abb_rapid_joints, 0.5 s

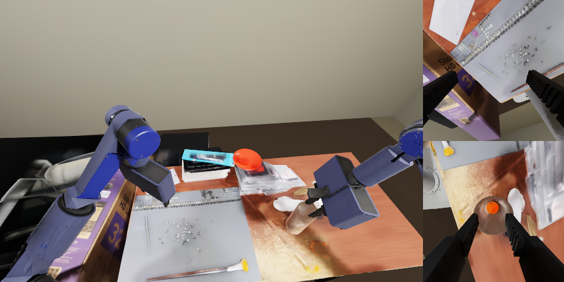R joints -13 63 74 -107 55 118 -49, 594 -283 155, 2 26 -96, 100 -9 0, 32. L joints -8 107 -57 -76 -20 127 -16, 619 166 158, 0 0 -100, -50 -87 0, 82. Base. Camera 363 -2 654, 70 1 -72, 2 -100 1
T_ROB_R: MoveAbsJ [-12.7,63.3,74.0,-107.3,54.7,118.1,-49.1], vmax, fine, tool0;
T_ROB_R: g_MoveTo 31.8;
T_ROB_L: MoveAbsJ [-7.7,106.9,-56.9,-76.4,-20.5,126.9,-16.2], vmax, fine, tool0;
T_ROB_L: g_MoveTo 82.0;
Set_base [0.0,0.0,0.0];

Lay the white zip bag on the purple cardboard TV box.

T_ROB_R: MoveAbsJ [-12.7,63.3,73.9,-107.2,54.8,118.1,-49.1], vmax, fine, tool0;
T_ROB_R: g_MoveTo 31.7;
T_ROB_L: MoveAbsJ [-14.2,103.4,-54.2,-55.3,-25.5,109.9,7.5], vmax, fine, tool0;
